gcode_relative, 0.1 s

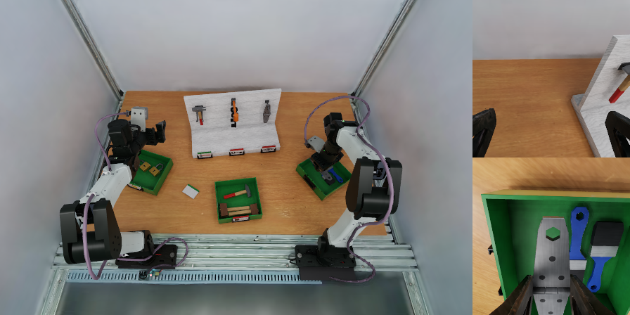R 312 -321 82, 2 -1 -100, 56 -83 2, 30. L 415 306 213, 92 -17 -35, -15 -99 9, 92. Camera -156 5 951, 50 0 -86, 0 -100 1

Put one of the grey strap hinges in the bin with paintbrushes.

T1 G91 G1 X-2.2 Y-0.1 Z-9.4 A0.0 B0.3 C0.0 S0.0
